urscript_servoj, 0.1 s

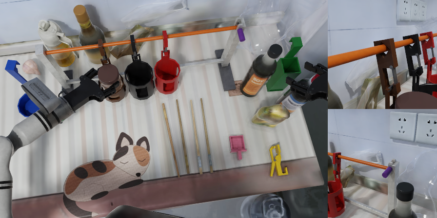R joints 29 65 -84 -63 115 70 -60, 502 -257 247, 57 68 -45, 77 -64 0, 58. L joints 6 -107 74 93 85 53 249, 442 238 128, 81 -52 -26, -54 -84 2, 59. Camera 137 6 892, 31 7 -95, 21 -98 0
servoj([0.5115, 1.1408, -1.4664, -1.0947, 2.0140, 1.2171, -1.0425]) # right
rq_move(20) # right
servoj([0.0982, -1.8724, 1.2939, 1.6241, 1.4891, 0.9253, 4.3517]) # left
rq_move(15) # left

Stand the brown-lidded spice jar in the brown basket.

servoj([0.0982, -1.8724, 1.2939, 1.6234, 1.4883, 0.9253, 4.3528]) # left
rq_move(163) # left
